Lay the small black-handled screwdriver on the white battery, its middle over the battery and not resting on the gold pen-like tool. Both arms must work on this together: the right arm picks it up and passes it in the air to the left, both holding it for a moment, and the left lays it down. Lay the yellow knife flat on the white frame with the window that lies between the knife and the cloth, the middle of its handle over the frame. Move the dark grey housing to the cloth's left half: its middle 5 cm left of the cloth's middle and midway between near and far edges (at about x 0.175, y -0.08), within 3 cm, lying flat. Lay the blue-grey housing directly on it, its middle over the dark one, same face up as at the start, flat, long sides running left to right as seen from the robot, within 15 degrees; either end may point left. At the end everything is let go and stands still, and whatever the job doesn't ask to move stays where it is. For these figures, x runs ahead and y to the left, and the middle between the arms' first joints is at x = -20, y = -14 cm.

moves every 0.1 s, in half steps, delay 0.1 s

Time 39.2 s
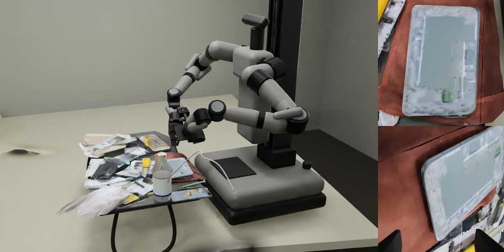C520 R485690716506569428506428431049e516621820 L492670665476576560594502535088e595633631

R497498501
hold
hold
hold
hold
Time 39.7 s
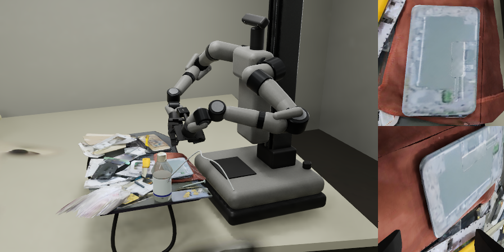C520 R485690716506569428506427432049e516620821 L492670665476576560594502535088e595633631

hold
hold
hold
hold
hold
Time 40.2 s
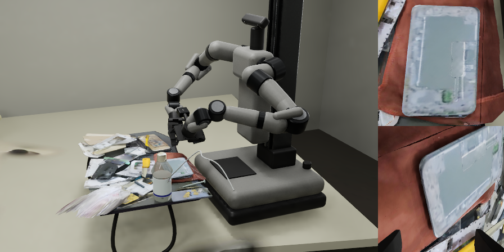C520 R485690716506569428506427432049e516620821 L492670665476576560594502535088e595633631

hold
hold
hold
hold
hold
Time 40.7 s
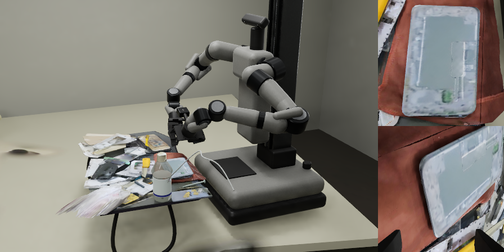C520 R485690716506569428506427432049e516620821 L492670665476576560594502535088e595633631

done
